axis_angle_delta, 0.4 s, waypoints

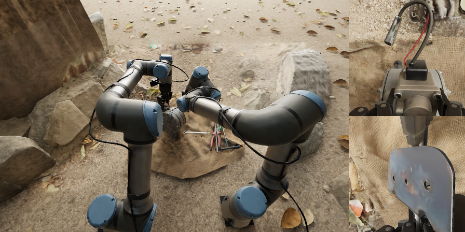R 604 -94 155, 17 16 -97, -85 -47 -22, 7. L 593 47 154, -34 8 -94, 77 -55 -33, 52. Camera -121 22 964, 62 -3 -79, -5 -100 0

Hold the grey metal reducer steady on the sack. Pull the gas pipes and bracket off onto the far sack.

right position: 1.6 -0.6 0.5; rotation: -0.02 -0.96 -0.28 5.5; gripper: 0.0
left rotation: 0.80 0.53 -0.29 0.1; gripper: 1.1
